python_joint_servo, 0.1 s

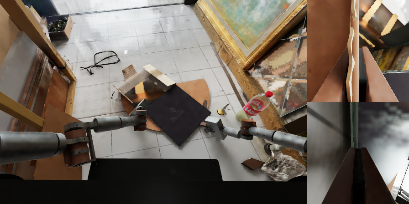R joints -75 54 31 -60 -17 -8 -32, 553 -328 27, 52 53 -66, 46 47 75, 0. L joints -115 -110 146 -25 30 55 -138, 649 115 79, 54 16 -82, 67 -67 31, 3. Torso joints 22. Base. Camera 154 -2 961, 53 1 -85, 1 -100 -1
right.servo_j([-1.309, 0.942, 0.539, -1.046, -0.289, -0.136, -0.560])
right.gripper.move(0.000)
left.servo_j([-2.000, -1.925, 2.553, -0.437, 0.517, 0.968, -2.414])
left.gripper.move(0.003)
torso.move(0.022)
base.move(0.000, 0.000, 0.000)

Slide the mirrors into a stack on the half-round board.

right.servo_j([-1.297, 0.949, 0.532, -1.031, -0.289, -0.142, -0.553])
left.gripper.move(0.000)
